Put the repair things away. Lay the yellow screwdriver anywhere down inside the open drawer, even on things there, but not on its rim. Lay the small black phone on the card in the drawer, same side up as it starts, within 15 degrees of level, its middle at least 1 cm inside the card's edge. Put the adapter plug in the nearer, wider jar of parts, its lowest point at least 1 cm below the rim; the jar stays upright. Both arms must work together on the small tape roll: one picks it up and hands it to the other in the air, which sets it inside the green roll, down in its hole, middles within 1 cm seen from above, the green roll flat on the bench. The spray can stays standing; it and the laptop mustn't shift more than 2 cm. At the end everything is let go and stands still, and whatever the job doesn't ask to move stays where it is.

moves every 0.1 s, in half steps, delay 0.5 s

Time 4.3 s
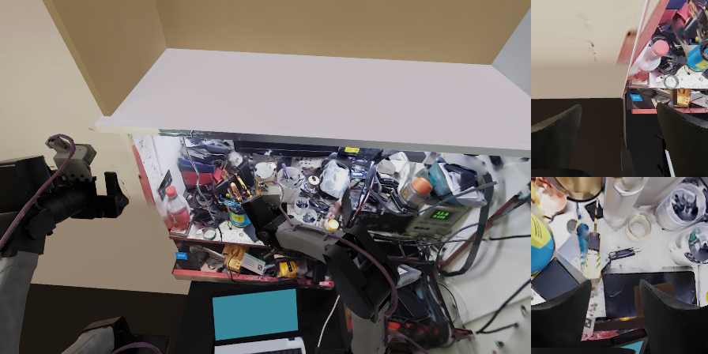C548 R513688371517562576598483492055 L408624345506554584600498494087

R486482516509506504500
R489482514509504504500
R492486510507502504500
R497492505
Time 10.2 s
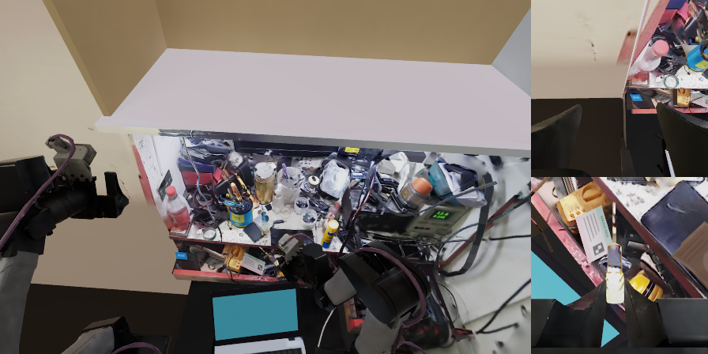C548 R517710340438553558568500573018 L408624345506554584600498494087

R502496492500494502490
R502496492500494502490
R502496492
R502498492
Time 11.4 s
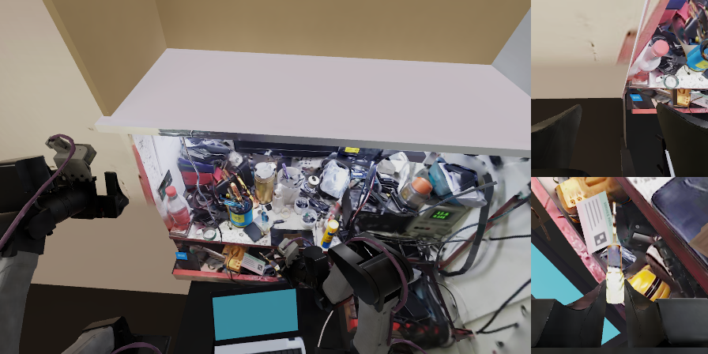C548 R518714339436554555566501576018 L408624345506554584600498494087

R499522512
R497546524
R493568533
R490566539
R489560534
R491544525
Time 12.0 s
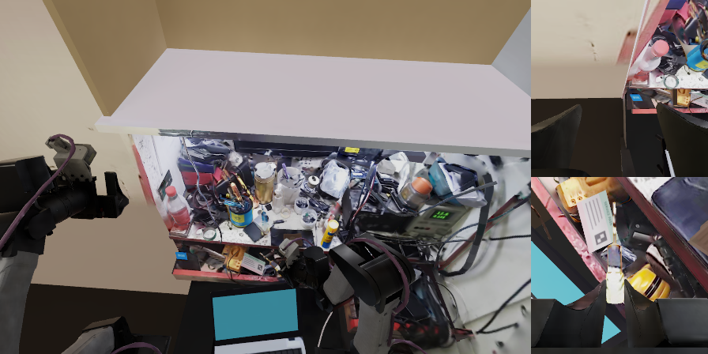C548 R518714339436553555566501575018 L408624345506554584600498494087

R492534517
R493520513
R494512511
R494508511
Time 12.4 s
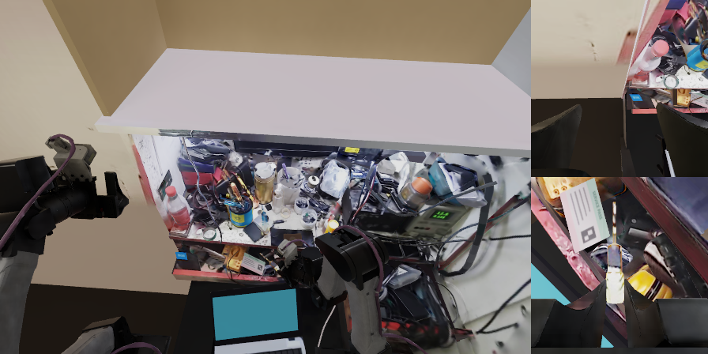C548 R518723342437554555566502575018 L408624345506554584600498494087

R494508509
R494508509
R494508509
R497508505
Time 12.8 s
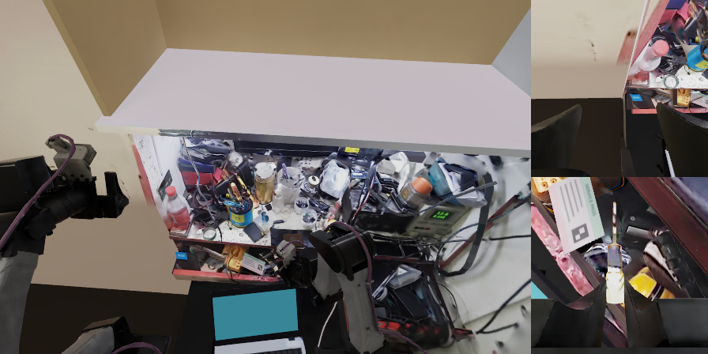C548 R517727344437555555566502575018 L408624345506554584600498494087

R497504503
hold
hold
hold
hold
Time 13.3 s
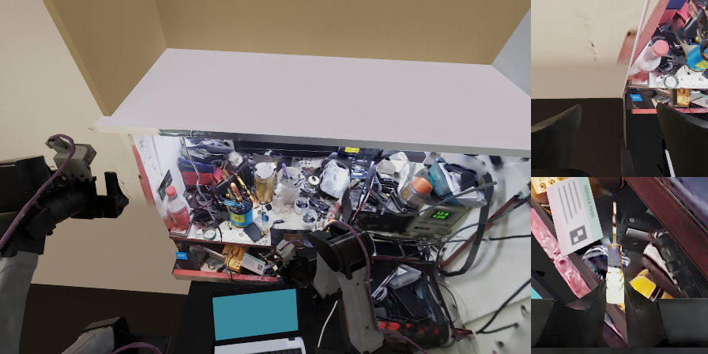C548 R517728345436554555566502575018 L408624345506554584600498494087

R500500500500500500517
R500500500500500500517
R500500500500500500515
hold
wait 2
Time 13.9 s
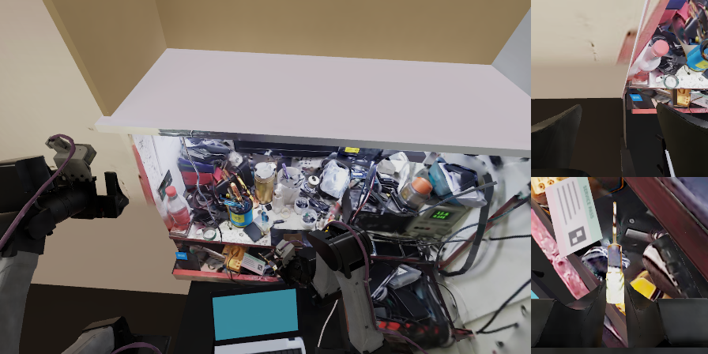C548 R517728345436554555566502575019 L408624345506554584600498494087

hold
R497476505504500501500
R496452511510500502500
R493422503508502502509
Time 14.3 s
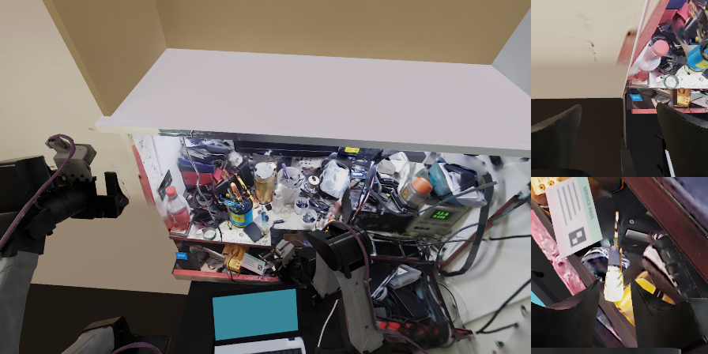C548 R517728345436554555566502575034 L408624345506554584600498494087

R494400491506502501509
R500394463500508498514
R498396440495512495509
R471376471496516499514
R447350519505522503510
R432370569506526501515
R429398593502528498509
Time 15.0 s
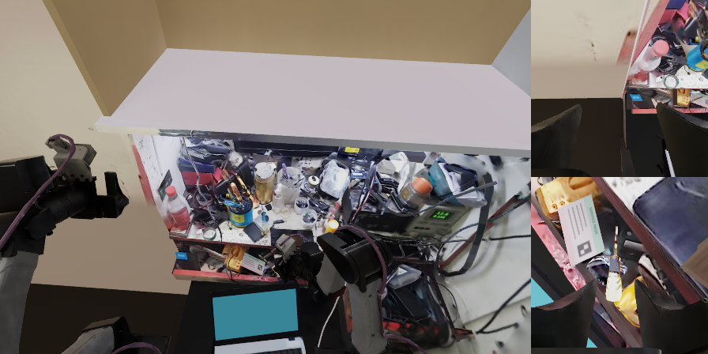C548 R516717345436553556566500576045 L408624345506554584600498494087

R441440604498528498509
R448466612497526497505
R459490598497520497500
R466500583498516498500
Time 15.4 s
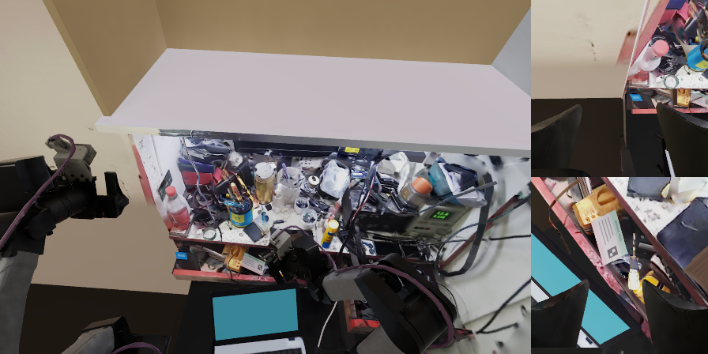C548 R510699340439558554567502574063 L408624345506554584600498494087

R483510552498514498500
R492516529498512498500
R499510514498510500500
R500500510500508500500
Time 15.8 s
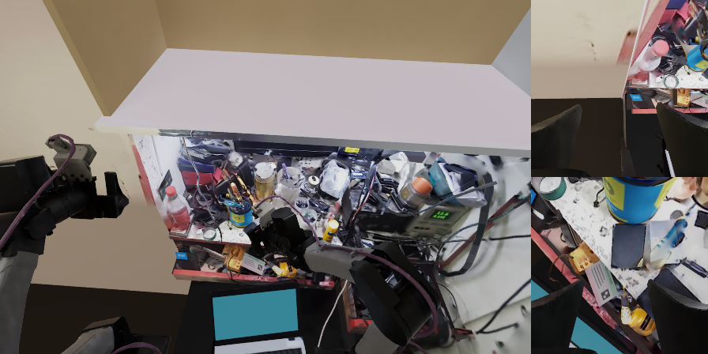C548 R499689358445558560574501567074 L408624345506554584600498494087

R500490510502506500500
R498488512504506501500
R498490510502506500500
R498490510502506500500
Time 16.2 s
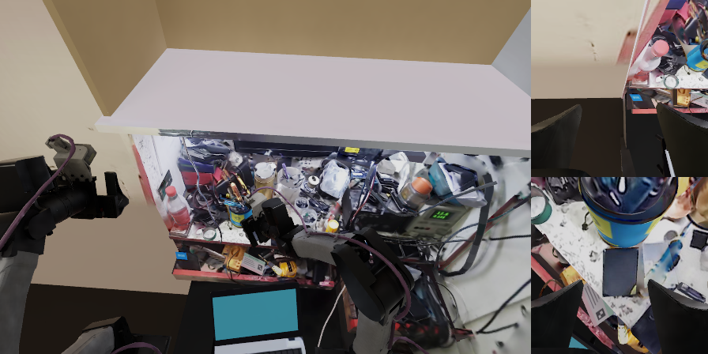C548 R495692365448560560576501565074 L408624345506554584600498494087

R500492508502506500500
R502498502
hold
hold
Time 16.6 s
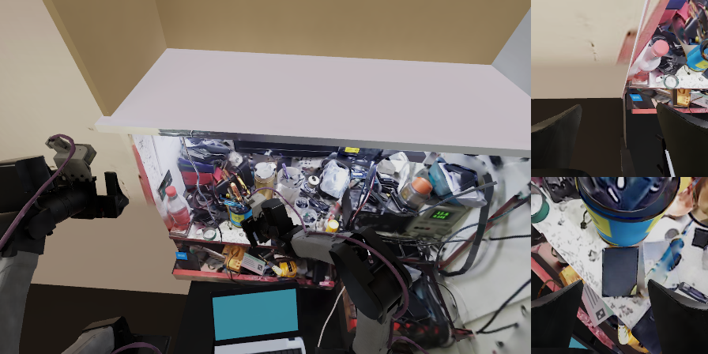C548 R495692365448560560576501565074 L408624345506554584600498494087

hold
hold
hold
R496512501500498500494
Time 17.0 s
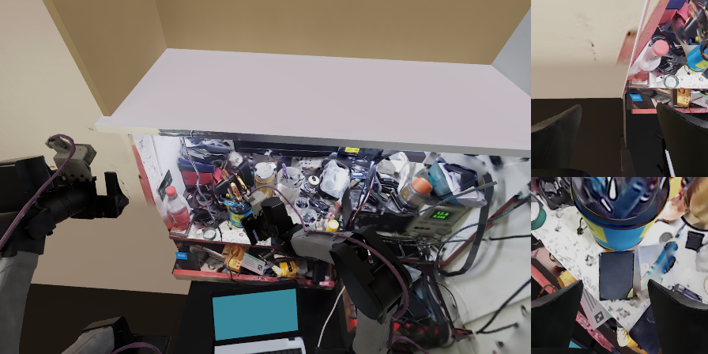C548 R495691367450559563578500563074 L408624345506554584600498494087

R493524505500498500494
R490544508
R487556512
R490548508
R493534505
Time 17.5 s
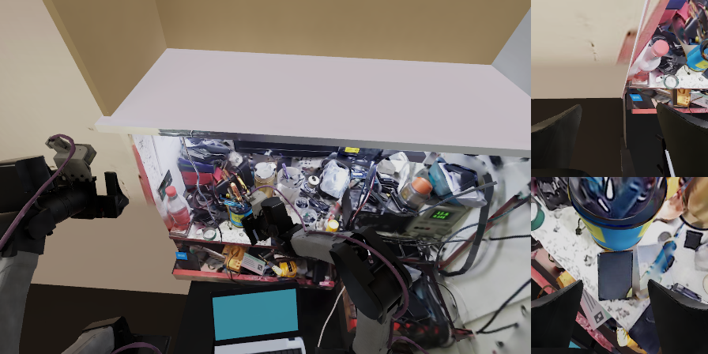C548 R496691367450560563578500562073 L408624345506554584600498494087

R493510505
R496506501
R496506499
R496506499
